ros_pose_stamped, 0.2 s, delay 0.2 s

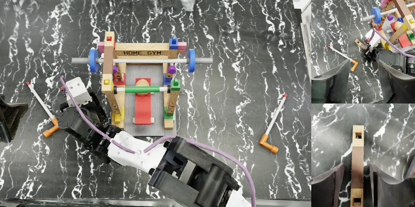R 322 189 21, 75 44 -49, 51 -86 0, 44. L 224 240 326, 84 -29 -45, -29 -95 7, 45. Camera 61 -27 803, 34 0 -94, 4 -100 2
right_pose: {position: {x: 0.3221, y: 0.1887, z: 0.0211}, orientation: {x: -0.835, y: -0.226, z: -0.485, w: 0.133}}
right_gripper: {position: 0.0441}
left_pose: {position: {x: 0.2243, y: 0.2399, z: 0.3262}, orientation: {x: 0.846, y: -0.108, z: 0.512, w: 0.105}}
left_gripper: {position: 0.0455}

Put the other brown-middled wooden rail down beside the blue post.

right_pose: {position: {x: 0.3248, y: 0.1889, z: 0.0213}, orientation: {x: -0.832, y: -0.225, z: -0.488, w: 0.134}}
right_gripper: {position: 0.0438}
left_pose: {position: {x: 0.2241, y: 0.2401, z: 0.3263}, orientation: {x: 0.845, y: -0.109, z: 0.513, w: 0.105}}
left_gripper: {position: 0.0464}
